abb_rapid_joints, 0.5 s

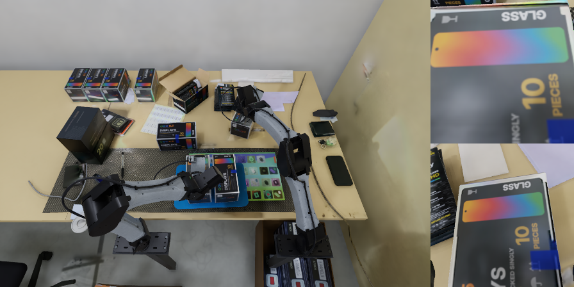R joints 24 138 126 -36 23 40, 596 -123 131, 73 -12 -68, -34 -92 -20, 98. L joints -59 84 47 -29 -39 -54, 251 105 90, 70 6 -71, 8 -100 -1, 91. Camera -169 30 925, 57 1 -82, 2 -100 0
T_ROB_R: MoveAbsJ [23.6,137.6,125.5,-35.6,23.3,39.6], vmax, fine, tool0;
T_ROB_R: g_MoveTo 97.7;
T_ROB_L: MoveAbsJ [-58.6,84.4,47.0,-29.0,-39.2,-54.1], vmax, fine, tool0;
T_ROB_L: g_MoveTo 90.6;

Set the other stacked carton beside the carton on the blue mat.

T_ROB_R: MoveAbsJ [23.6,137.6,125.5,-35.5,23.4,39.6], vmax, fine, tool0;
T_ROB_R: g_MoveTo 98.2;
T_ROB_L: MoveAbsJ [-56.6,78.6,42.2,-22.8,-34.8,-53.9], vmax, fine, tool0;
T_ROB_L: g_MoveTo 98.2;
